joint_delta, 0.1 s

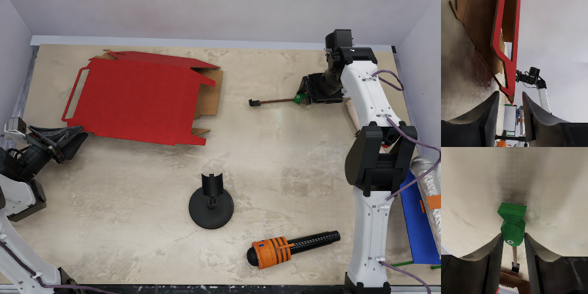R joints 0 146 134 -65 -2 84, 551 -256 30, 24 4 -97, -96 -11 -24, 29. L joints 30 125 38 78 61 -86, 404 353 75, 86 -51 -6, 7 0 100, 29. Camera 13 10 862, 41 -3 -91, 0 -100 3

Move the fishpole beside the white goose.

R481422491437480392481 L509508495515509500501
